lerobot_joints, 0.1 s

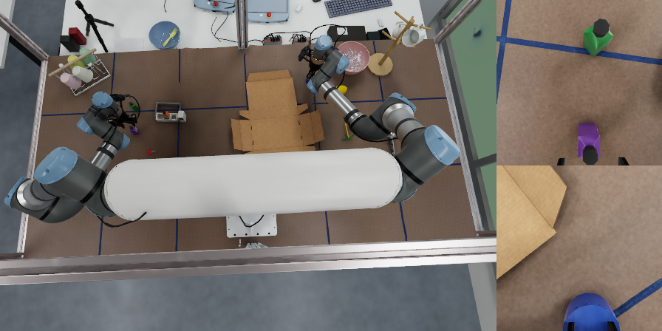R joints 60 -43 46 -67 127 -15, 748 -387 50, 0 0 -100, 81 -58 0, 34. L joints -65 -87 -98 -109 -130 -43, 472 635 115, 0 0 -100, 14 -99 0, 54. Camera -148 13 1628, 24 0 -97, -5 -100 -1
{"right_j1.pos": 60.2, "right_j2.pos": -42.7, "right_j3.pos": 46.4, "right_j4.pos": -67.4, "right_j5.pos": 126.8, "right_j6.pos": -15.5, "right_grip.pos": 39, "left_j1.pos": -64.7, "left_j2.pos": -87.3, "left_j3.pos": -98.3, "left_j4.pos": -109.4, "left_j5.pos": -130.0, "left_j6.pos": -43.2, "left_grip.pos": 62}

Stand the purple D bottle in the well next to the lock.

{"right_j1.pos": 60.2, "right_j2.pos": -42.7, "right_j3.pos": 46.2, "right_j4.pos": -67.2, "right_j5.pos": 126.8, "right_j6.pos": -15.4, "right_grip.pos": 39, "left_j1.pos": -60.3, "left_j2.pos": -88.7, "left_j3.pos": -90.6, "left_j4.pos": -118.8, "left_j5.pos": -128.2, "left_j6.pos": -48.7, "left_grip.pos": 55}
